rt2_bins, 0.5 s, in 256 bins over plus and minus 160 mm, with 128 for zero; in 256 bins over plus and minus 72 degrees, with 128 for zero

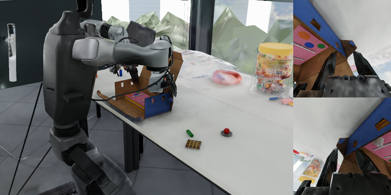R 301 -138 73, 38 -3 -93, -48 85 -23, 40. L 302 89 76, 39 2 -92, 48 85 22, 40. Camera -351 -951 479, 52 77 -37, 83 -56 -1

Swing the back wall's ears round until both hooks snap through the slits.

0 128 128 128 128 128 128 139 129 128 128 128 128 128 139
